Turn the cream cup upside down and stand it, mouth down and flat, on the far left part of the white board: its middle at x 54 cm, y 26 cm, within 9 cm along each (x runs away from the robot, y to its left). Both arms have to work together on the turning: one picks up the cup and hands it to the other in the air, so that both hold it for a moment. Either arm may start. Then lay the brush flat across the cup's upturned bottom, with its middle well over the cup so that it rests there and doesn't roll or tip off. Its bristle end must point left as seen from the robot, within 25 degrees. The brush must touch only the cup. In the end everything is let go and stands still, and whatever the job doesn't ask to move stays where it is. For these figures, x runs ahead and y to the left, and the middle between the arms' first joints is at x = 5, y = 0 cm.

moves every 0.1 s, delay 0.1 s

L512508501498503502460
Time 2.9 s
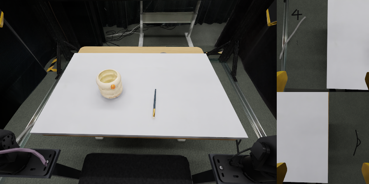C552 R594540335503588548600497499094 L398538339496588547600504501094

L524516502496506504460
L532521503494507506470
L532521502495505507487
L530522503495504508494
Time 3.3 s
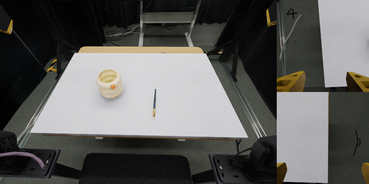C552 R594540335503588548600497499094 L409544339498591542599507488043

L519517503496501506500
L519518504496501506500
L523519505496502507500
L530523504495504508500
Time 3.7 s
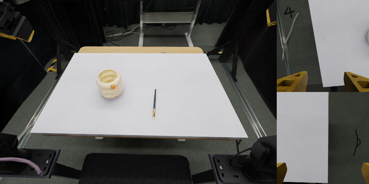C552 R594540335503588548600497499094 L419551340495593537597513480043

L521518504496502506500
L520518504496502506500
L524519505497503507500
L531523505495505507500
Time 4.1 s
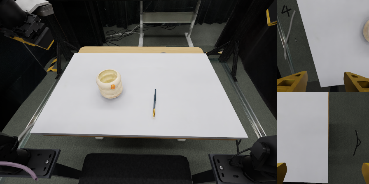C552 R594540335503588548600497499094 L428557341492594532595517472043

L522519504496503506500
L522517505497503506500
L526517506498504506500
L533521507496505507500
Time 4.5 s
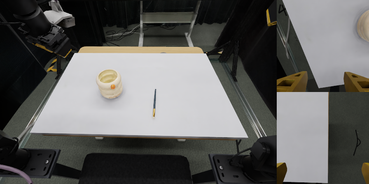C552 R594540335503588548600497499094 L436563341489596526591521465043

L524514507498503505500
L525510509499503505500
L529507510501505504500
L534511510499506505500
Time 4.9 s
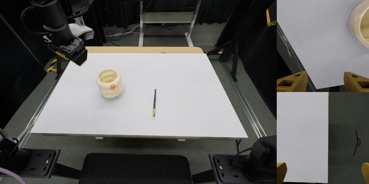C552 R594540335503588548600497499094 L447572342483596520586524456043

L527510508499504505500
L523507508500503504500
L520504508501503503500
L519503508501503502500
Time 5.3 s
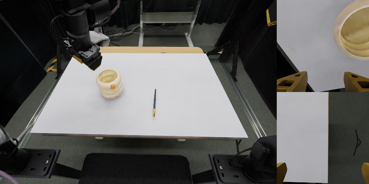C552 R594540335503588548600497499094 L455577343480596517582526449043

L516503507500502502500
L514502506501502502500
L513500506501502502500
L512499505
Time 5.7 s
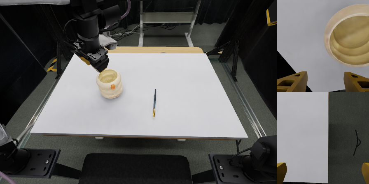C552 R594540335503588548600497499094 L459580343478596515579527445043

L511499506502501501500
L510500506502501501500
L510500506502501501500
L508498506
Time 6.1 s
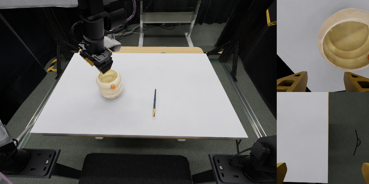C552 R594540335503588548600497499094 L462582343477596515578527444043

L506497505
L504495505
L504495505
L504495505
L504495505
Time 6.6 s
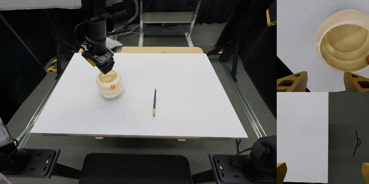C552 R594540335503588548600497499094 L463582344477596515578527443043

L502496504
L501498502
hold
hold
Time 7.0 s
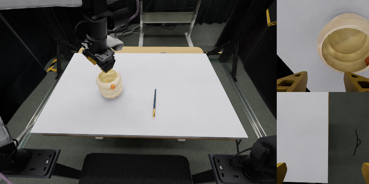C552 R594540335503588548600497499094 L463581345477596517578529444043

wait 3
L498510507
L496521514
L493531515
L486537510497501503500
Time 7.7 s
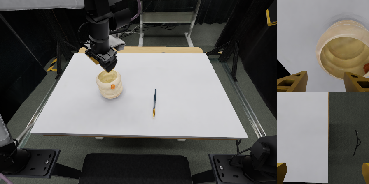C552 R594540335503588548600497499094 L465584348479596520579528445043

L482536505496501504500
L485527502496501504500
L486522501497501503500
L487521501497501502500
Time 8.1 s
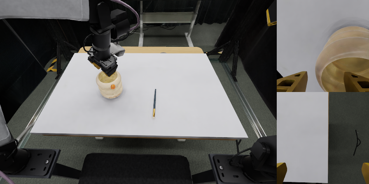C552 R594540335503588548600497499094 L463592350478596519578529445043

L486521500497501502500
L486520499497500502500
L487519498497500502500
L488518498497500502500
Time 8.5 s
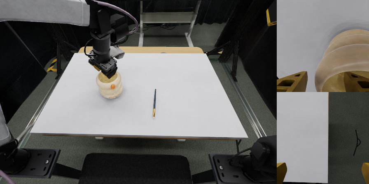C552 R594540335503588548600497499094 L462596351478596519578529445043

L488518499497501502500
L487518499496501503500
L487516498496501503500
L488513497497500502500
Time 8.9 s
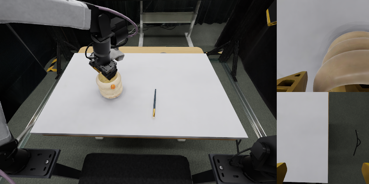C552 R594540335503588548600497499094 L462598351478596518578529444043

L489510497497500502500
L490509498497500502500
L490508498
L490508498
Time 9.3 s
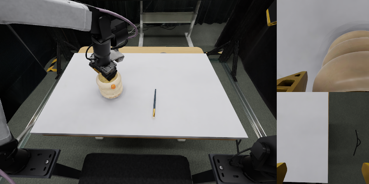C552 R594540335503588548600497499094 L461599351477596518578529444043

L492507498
L496504498
L499502499
hold
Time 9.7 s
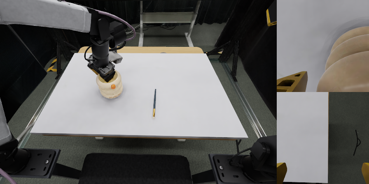C552 R594540335503588548600497499094 L459601351476596516577529444043

hold
hold
L500501500500500499460
L500501500500500499460
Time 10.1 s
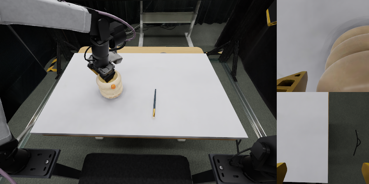C552 R594540335503588548600497499094 L459601351476596516577529443018

L500500499500500500483
L501499498499500499485
L501499498499500499485
L501499498499500499485
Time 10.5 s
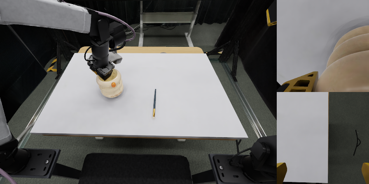C552 R594540335503588548600497499094 L459601351476596517577530444016

R490504501500500505500 L501485498
R480508502500500509500 L501470499
R467512503501501515500 L505457504505500495490
R457512504503501520500 L514446515513500488490
R462507501503502518500 L513449514514500487490
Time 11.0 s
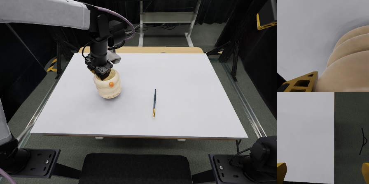C552 R587545337494588546600507499094 L458597349474596513577528443016

R461506500503502520500 L514454515517500484490
R458507501503502521500 L515463515519500482490
R462506500502501519500 L510473510515500485490
R460507499501502520500 L505480504513500486490
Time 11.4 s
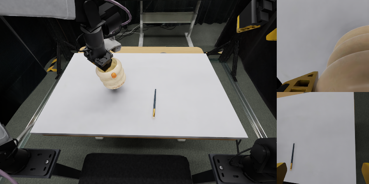C552 R575549338479585548597524498094 L462588353490595529581525447016

R457507500502502522500 L507483506514500485490
R462506498501502519500 L505481504513500487490
R461506497500502520500 L506479504513500486490
R458507499500502522500 L508478506515500484490
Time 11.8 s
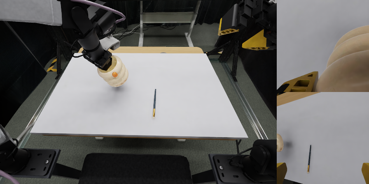C552 R564553340466579551591541497094 L464589355502591541584521450016

R463506497500501519500 L506479505513499486490
R463508496498501520500 L506479504513499486490
R460508497499501521500 L507480506515499484490
R464506496499501519500 L506480504512499486490
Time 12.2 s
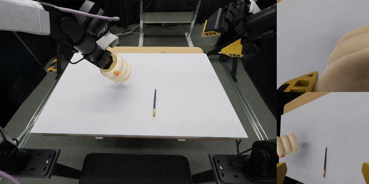C552 R552557342453570553582557498094 L467587357515583554586516452016

R463508494497501520500 L505480503512499485490
R461508497498501521500 L508478506514499483490
R466507495497501519500 L506479504512499485490
R466510494496501519500 L506480504512499485490
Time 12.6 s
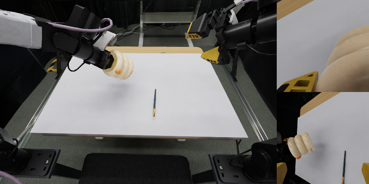C552 R540561342441560554570571498094 L468587359525573563588510453016

R463509496497501520500 L507479506514499483490
R467508495497501518500 L506479504512498484490
R467513495495501518500 L506480503511499484490
R464516498495501519500 L507478505513499483490
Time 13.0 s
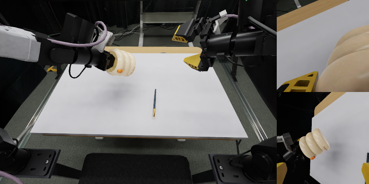C552 R529562343430544557555584502094 L471586361535560572589504454016

R470519498493501515500 L506479504512499485490
R470522499491502515500 L506481503512499485490
R468518503494503517500 L507481505513499483490
R472517502494503515500 L506485504510500485490
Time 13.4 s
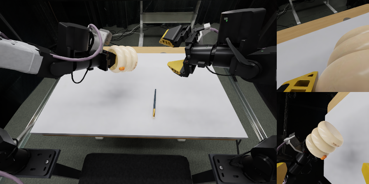C552 R517565344422529555537593504094 L473581363543539581589497454016

R473522505492503514500 L507494503508500487490
R472518510495504515500 L507497504508500487490
R473518510495503514500 L507496504508500487490
R480519511493503511500 L506497502506500489490
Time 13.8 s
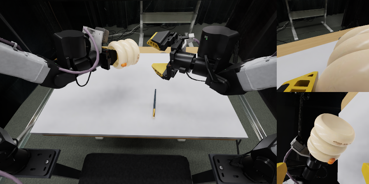C552 R506569346418516555521598503094 L475579365547523585588490454016

R485514512494503509500 L505497501505501491490
R487507512497503508500 L505496501504501492490
R486500512499502508500 L505495501503501493490
R487494512500502507500 L505495501503501494490
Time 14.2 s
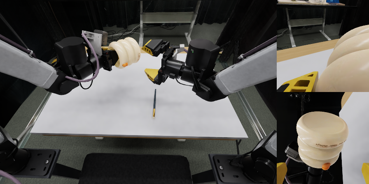C552 R503575348418513556514599497094 L476580366549515586587487453016

R488491512501502506500 L505494501503501494490
R489491511502501506500 L504495500502501495490
R489491511502501506500 L504495500502501495490
R488493510502501506500 L504494500503501494490
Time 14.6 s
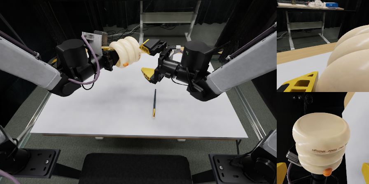C552 R501576351418509556509600496094 L477579366549511586587486453016

R489492508502501505500 L504495500502501495490
R492492506502501504500 L504496499500501496490
R494491505502501503500 L504495499500501497490
R495491505502501503500 L503494499501501497490
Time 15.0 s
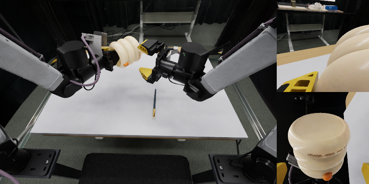C552 R499576352418508556506600496094 L477580367549509587587484452016

R495491505502501502500 L504494499501501497490
R495491504503501502500 L503494499501501497490
R496492503 L503496499
R498497502 L503497499
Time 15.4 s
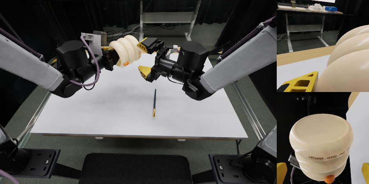C552 R498574353418505557505600498094 L477579367550508587586483452016

L502497500
L501498500
hold
hold
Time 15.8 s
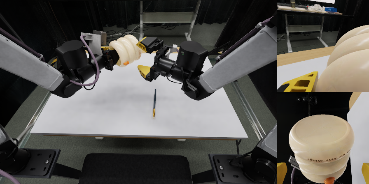C552 R498574353418505557504600498094 L477578367550507586586482452016

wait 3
R494499504500502499500
R489498508501504499500
R487498510501506499500
R491502509500506498500
R495504509499505498500
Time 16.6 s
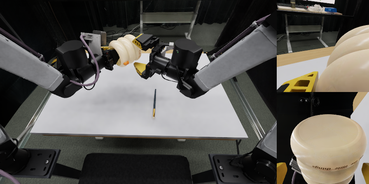C552 R493572355420503560504600500094 L477578367550507586586482452016

R497504510499504498500
R496504510499502498500
R496504508
R495503507
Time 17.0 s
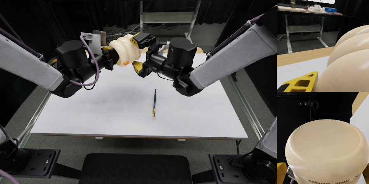C552 R492573358422504562505600499094 L477578367550507587586482452016

R496502506
R498502504
R499501502
hold
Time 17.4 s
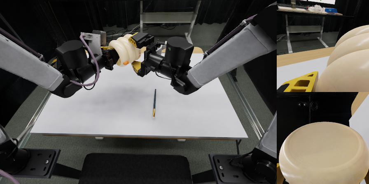C552 R491573360422505562505600498094 L477578367549507587586482452016

hold
R500501501500500499460
R500500501501500499460
R500500501500500500460
